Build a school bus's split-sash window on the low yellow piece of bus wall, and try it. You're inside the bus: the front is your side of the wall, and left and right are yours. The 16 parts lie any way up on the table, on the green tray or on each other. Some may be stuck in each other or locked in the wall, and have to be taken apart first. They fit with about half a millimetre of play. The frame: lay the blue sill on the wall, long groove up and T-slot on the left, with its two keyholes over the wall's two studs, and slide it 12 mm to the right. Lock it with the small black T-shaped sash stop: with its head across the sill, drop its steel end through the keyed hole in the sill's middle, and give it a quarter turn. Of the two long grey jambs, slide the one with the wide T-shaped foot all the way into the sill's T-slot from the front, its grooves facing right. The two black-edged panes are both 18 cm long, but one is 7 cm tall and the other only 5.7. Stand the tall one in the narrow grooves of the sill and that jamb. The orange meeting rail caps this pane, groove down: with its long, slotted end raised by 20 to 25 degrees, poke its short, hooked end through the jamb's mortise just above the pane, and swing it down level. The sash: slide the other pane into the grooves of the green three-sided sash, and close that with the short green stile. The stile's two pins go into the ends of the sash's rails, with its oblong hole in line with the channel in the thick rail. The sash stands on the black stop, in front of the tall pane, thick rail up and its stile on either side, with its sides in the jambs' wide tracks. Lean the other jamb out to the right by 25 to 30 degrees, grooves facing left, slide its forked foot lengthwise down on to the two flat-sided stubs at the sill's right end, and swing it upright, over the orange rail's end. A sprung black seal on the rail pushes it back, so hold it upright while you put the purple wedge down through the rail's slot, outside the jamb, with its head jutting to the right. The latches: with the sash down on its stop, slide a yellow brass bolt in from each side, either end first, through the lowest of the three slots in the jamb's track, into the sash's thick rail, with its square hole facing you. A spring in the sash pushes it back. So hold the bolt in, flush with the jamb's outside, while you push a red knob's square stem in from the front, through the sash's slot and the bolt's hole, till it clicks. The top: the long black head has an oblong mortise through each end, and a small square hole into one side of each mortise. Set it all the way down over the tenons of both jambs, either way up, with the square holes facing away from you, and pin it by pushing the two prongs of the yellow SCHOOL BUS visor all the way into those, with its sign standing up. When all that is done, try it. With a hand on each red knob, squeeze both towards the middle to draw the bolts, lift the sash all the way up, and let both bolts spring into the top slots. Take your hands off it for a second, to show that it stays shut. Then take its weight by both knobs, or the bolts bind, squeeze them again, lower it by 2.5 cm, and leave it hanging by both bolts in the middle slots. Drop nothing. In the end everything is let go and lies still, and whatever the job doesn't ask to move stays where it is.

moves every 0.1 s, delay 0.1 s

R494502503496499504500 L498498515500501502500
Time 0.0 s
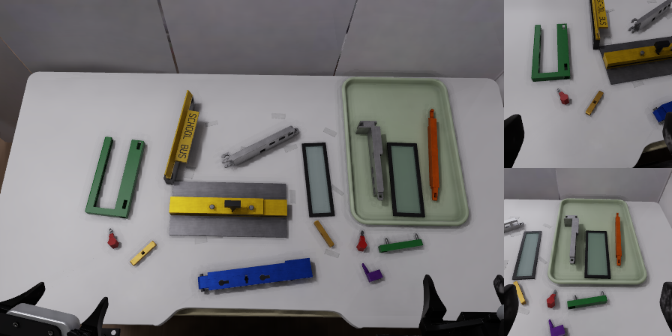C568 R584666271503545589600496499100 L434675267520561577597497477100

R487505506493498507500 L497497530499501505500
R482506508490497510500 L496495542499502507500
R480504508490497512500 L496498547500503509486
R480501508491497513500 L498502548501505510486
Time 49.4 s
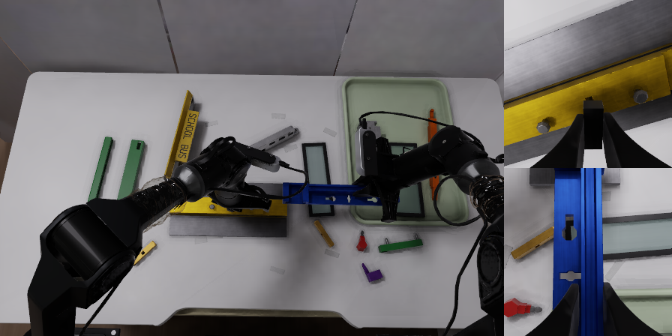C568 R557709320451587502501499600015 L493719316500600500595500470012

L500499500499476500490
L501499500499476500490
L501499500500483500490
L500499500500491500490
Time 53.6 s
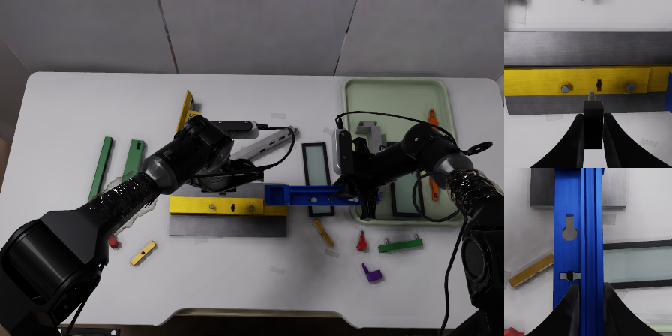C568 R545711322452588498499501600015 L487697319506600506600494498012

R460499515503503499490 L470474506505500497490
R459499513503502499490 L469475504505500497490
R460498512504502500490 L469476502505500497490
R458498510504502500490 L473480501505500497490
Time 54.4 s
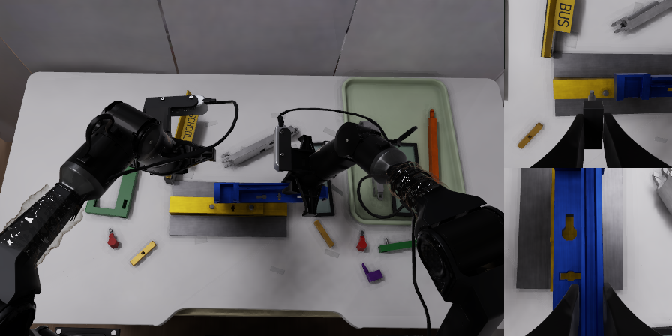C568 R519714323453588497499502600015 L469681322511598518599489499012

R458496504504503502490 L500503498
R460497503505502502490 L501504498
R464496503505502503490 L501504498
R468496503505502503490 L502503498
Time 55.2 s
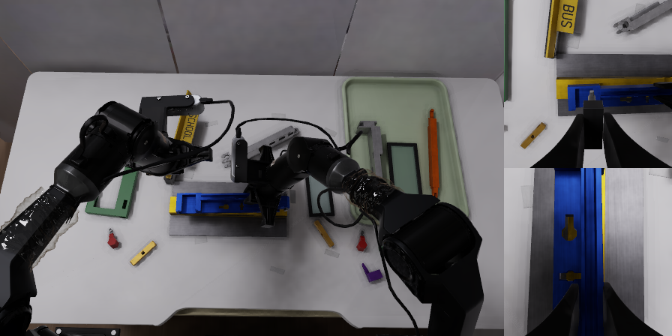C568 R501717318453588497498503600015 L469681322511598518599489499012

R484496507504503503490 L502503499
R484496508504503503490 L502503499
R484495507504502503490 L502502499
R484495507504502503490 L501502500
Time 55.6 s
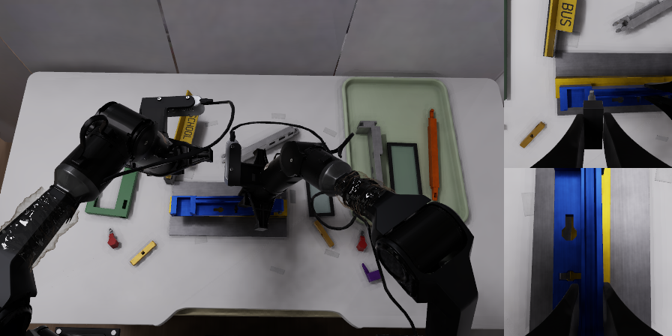C568 R499719318453588497498503600015 L469681322511598518599489499012

R486494508504502503490
R488493509504503503490
R490492510504503503490
R491491510504503503490
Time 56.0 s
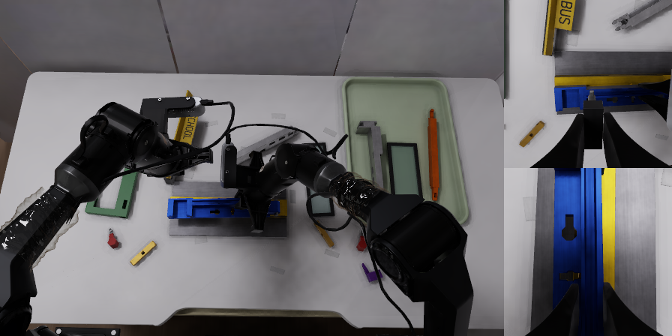C568 R497720317453588496498503600015 L469682321511598517599489498012

R491491510504503503490
R491491510504503503490
R491491510504503503490
R491491510504502503490
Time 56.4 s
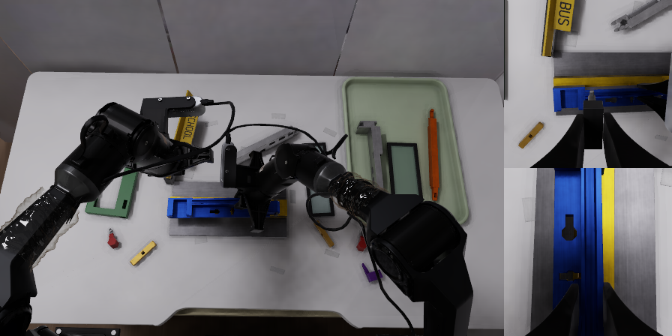C568 R497720317453588496499503600015 L470682322512598518599488498012

R491491510504502503490
R493492508504502503490
R495494506503502502490
R495494505503501502490
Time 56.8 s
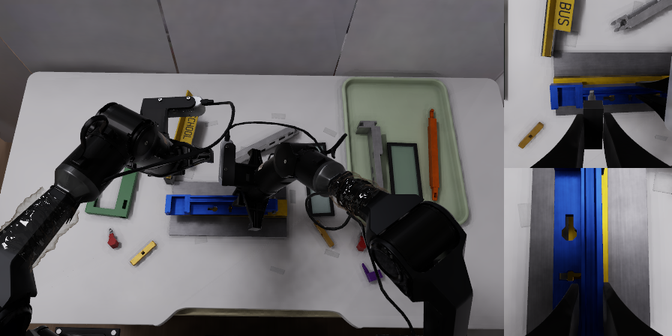C568 R496719318452588498500502600015 L470682322512598518599488498012

R496495505503501502490
R496495504503501501490
R496495504502501501490
R497495504
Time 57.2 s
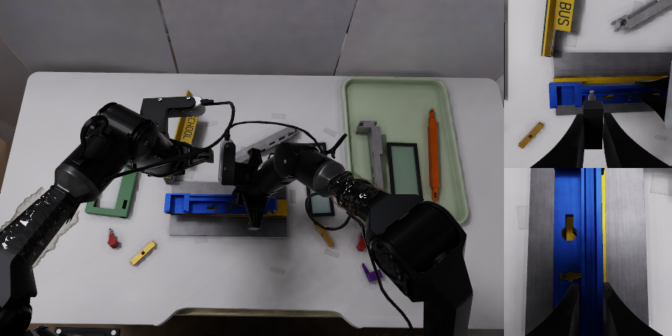C568 R496719318452588499500502600015 L470682322512598518599488498012

R497495504
R497495504503501501490
R497495504
R497495504
R497495504
R497495504
R498495504
R499496503
R499496502
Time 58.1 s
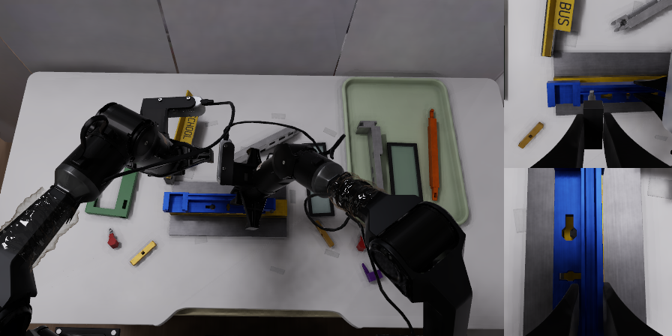C568 R495719319452587500501500600015 L470682322512598518599488498012

R499496502
R500496502
R500496502
R500496502
R500496502
R500496502
R500496502
R500497502
R500498501
hold
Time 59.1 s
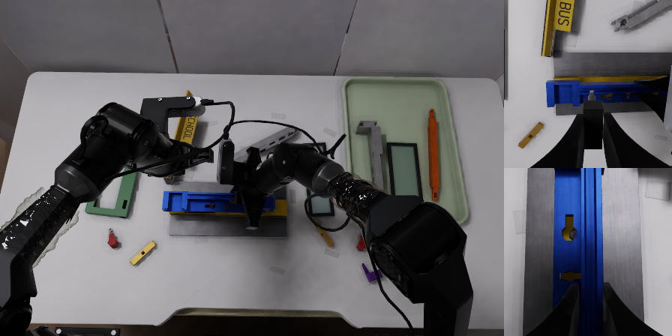C568 R495718319451587501501500600015 L470682322512598518599488498012

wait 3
R499502501
R498504502500500501490
R498504502
R499504501
R499504500
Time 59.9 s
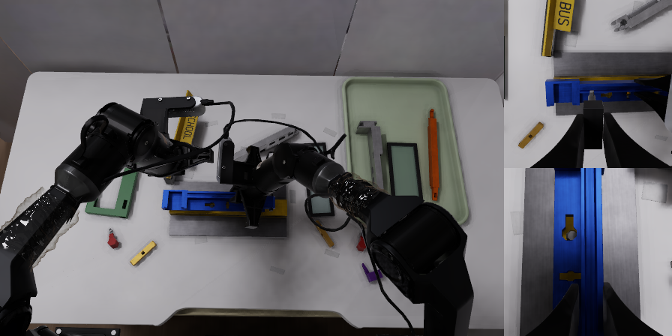C568 R495718320451587502501498600015 L470682322512598518599488498012

R499504500
R500504500
R500504500
R499504500
R499504499
R499504499
R499504500
R500504500
R500504500
R499504500
R499504499
R499504499
R500504500
R500504500
R499504500
R499504499
R499504499
R500504500
R500504500
R500504500
R499504499
R499504499
R499504499
R500504500
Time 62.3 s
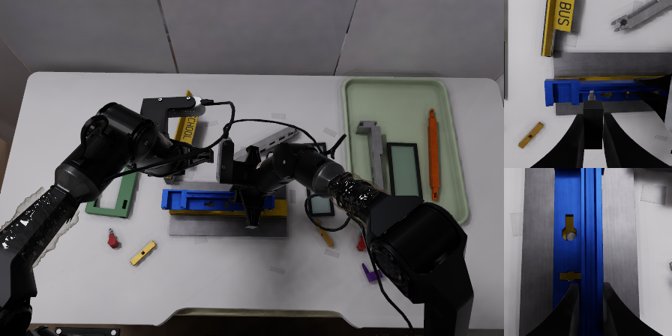C568 R494718320450587502501499600015 L470682322512598518599488498012

R500504499
R500504500
R500504500
R500503500
R500503499
R500503499
R500503500
R500503500
R500503499
R500503499
R500503500
R500503500
R500503500
R500503499
R500504500
R500505501
R500505500
R500504501
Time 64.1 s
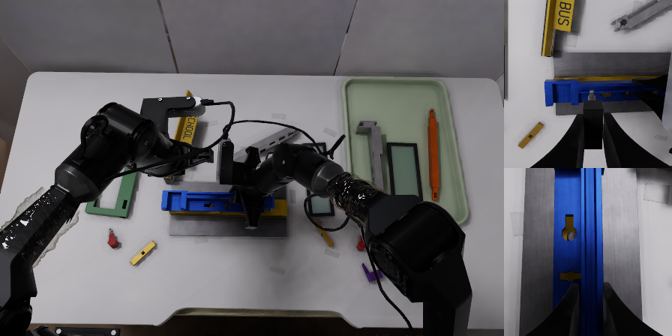C568 R494719320450587501500499600015 L470682322512598518599488498012

R500502501
R500502501
hold
hold
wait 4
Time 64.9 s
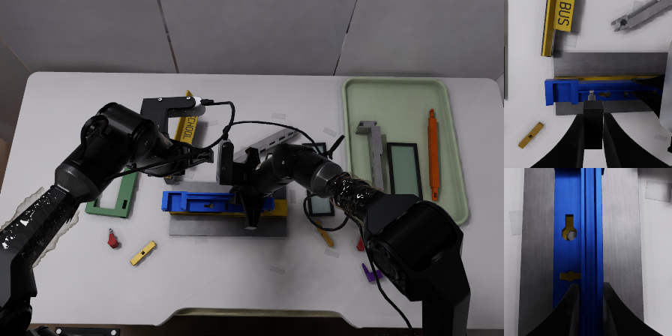C568 R494719320451587501501499600015 L470682322512598518599488498012

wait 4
R501502500
R501505500
R500507500
R500508499
R501506498
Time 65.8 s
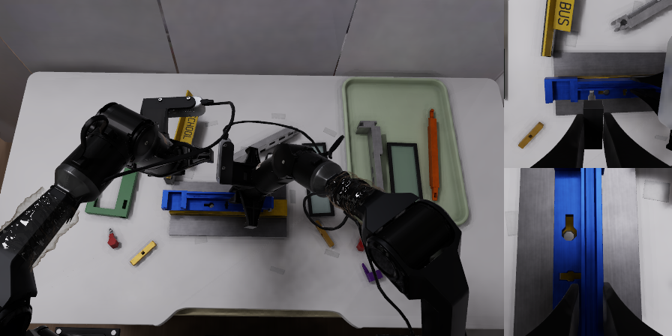C568 R494720320450587501501499600015 L470682322512598518599488498012

R501506498
R502506498
R502506497
R502506497
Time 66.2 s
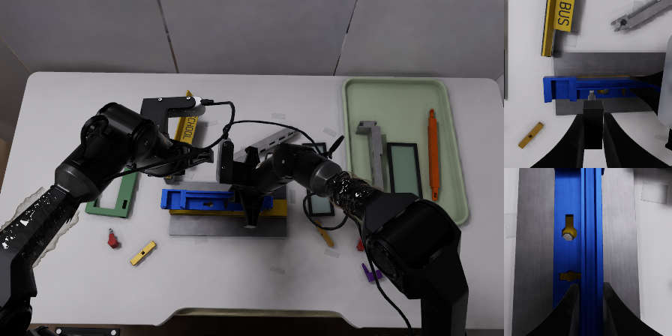C568 R494720321449586502501499600015 L470682322512598518599488498012

R502506497
R502506497
R502506497
R502506497
R502506497
R502505498
R502505498
R502505498
R503502497
R503499497
R503495497
R503492497
R503492497
R503493497
R502492497
R501492497
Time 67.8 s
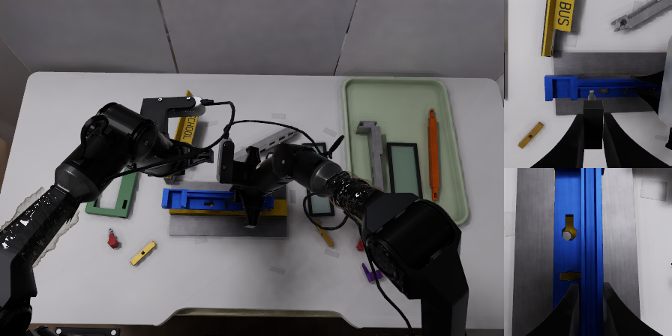C568 R494720321450587502502499600015 L470682322512598518599488498012

R501492498
R501492498
R501492498
R501492498
R501492498
R501493498
R500495498
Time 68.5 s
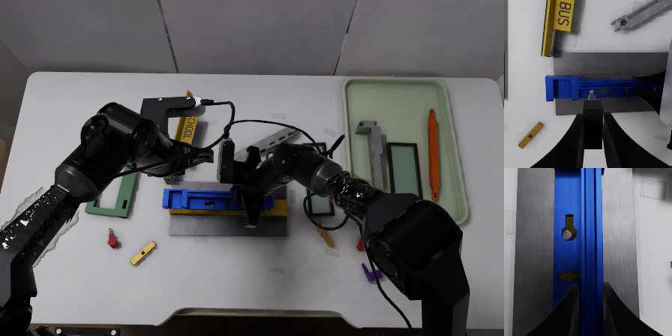C568 R495719321451587502501499600015 L470682322512598518599488498012

R500497499
R500498499
R500498499
hold
